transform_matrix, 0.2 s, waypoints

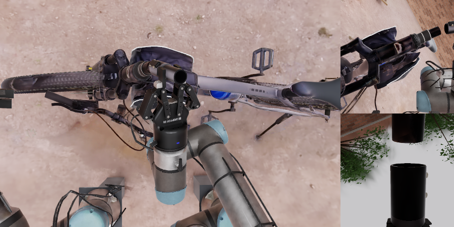R 411 -10 1022, 87 2 49, -21 92 33, 29. L 376 368 886, -2 -93 -36, -48 -31 82, 54. Camera 299 21 1610, 5 -5 -100, -1 -100 5
right matrix: 0.448 -0.210 0.869 0.411 0.386 0.922 0.024 -0.010 -0.806 0.325 0.494 1.022; gripper: 0.029
left matrix: 0.876 -0.481 -0.023 0.376 -0.194 -0.309 -0.931 0.368 0.441 0.820 -0.365 0.886; gripper: 0.054

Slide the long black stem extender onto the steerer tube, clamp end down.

right matrix: 0.430 -0.211 0.878 0.413 0.391 0.920 0.029 -0.006 -0.814 0.331 0.478 1.010; gripper: 0.000
left matrix: 0.876 -0.482 -0.022 0.376 -0.194 -0.309 -0.931 0.368 0.442 0.820 -0.364 0.886
